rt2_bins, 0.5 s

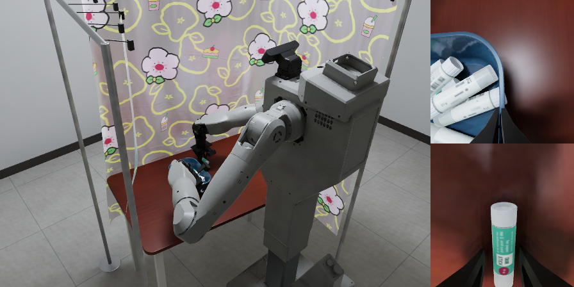R 619 37 14, -1 -7 -100, -1 100 -7, 33. L 399 226 62, 6 -56 -82, -97 15 -17, 3. Camera -775 1082 1307, 64 -52 -56, -63 -77 0

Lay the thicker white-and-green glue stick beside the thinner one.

0 116 151 186 115 125 139 158 128 128 128 128 128 128 255
